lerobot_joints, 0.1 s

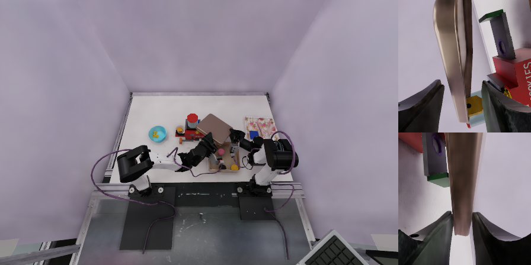R joints 0 97 11 77 -54 -77, 329 -189 116, 58 81 -8, 30 -13 94, 21. L joints -68 94 41 36 -27 91, 265 -51 166, 74 -62 -26, -10 29 -95, 47. Camera -164 14 945, 51 -1 -86, 0 -100 1
{"right_j1.pos": 0.0, "right_j2.pos": 97.0, "right_j3.pos": 11.5, "right_j4.pos": 77.5, "right_j5.pos": -54.4, "right_j6.pos": -76.9, "right_grip.pos": 24, "left_j1.pos": -67.6, "left_j2.pos": 94.2, "left_j3.pos": 40.6, "left_j4.pos": 36.0, "left_j5.pos": -26.6, "left_j6.pos": 91.2, "left_grip.pos": 54}

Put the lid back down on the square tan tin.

{"right_j1.pos": 0.0, "right_j2.pos": 97.0, "right_j3.pos": 11.5, "right_j4.pos": 77.5, "right_j5.pos": -54.4, "right_j6.pos": -76.9, "right_grip.pos": 18, "left_j1.pos": -69.2, "left_j2.pos": 95.8, "left_j3.pos": 44.3, "left_j4.pos": 32.0, "left_j5.pos": -32.1, "left_j6.pos": 87.9, "left_grip.pos": 54}
